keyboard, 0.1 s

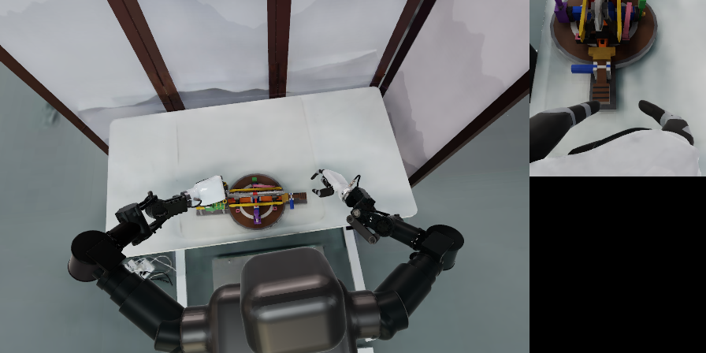R 161 1142 406, -73 68 -2, -4 -2 100, 37, tips -32 127 185, -37 179 193, -34 130 137, -57 133 135, -75 133 133. L -180 1084 360, -1 97 25, 100 0 6, 26, tips 47 129 181, 54 170 190, 48 129 136, 70 130 131, 89 132 128. Camera 1244, -1 93 36, 100 2 0

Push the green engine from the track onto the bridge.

R> w1 z4 L> d5 w1 z5
